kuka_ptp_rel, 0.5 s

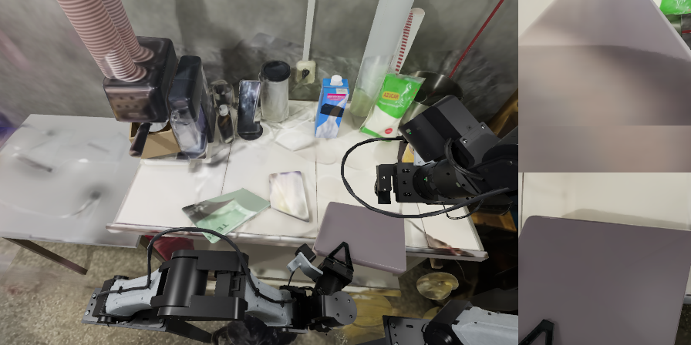R joints 40 73 89 -85 16 34, 219 -235 425, 45 2 -89, 5 -100 1, 98. L joints -88 140 76 45 -64 -100, 172 -158 198, 91 -38 -14, 8 -17 98, 29. Camera -77 -1 868, 58 9 -81, 9 -99 -4

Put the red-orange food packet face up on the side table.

L: PTP_REL {A1 2.23, A2 -21.79, A3 -15.84, A4 -13.25, A5 9.84, A6 3.54}
L: GRIP(0.0)
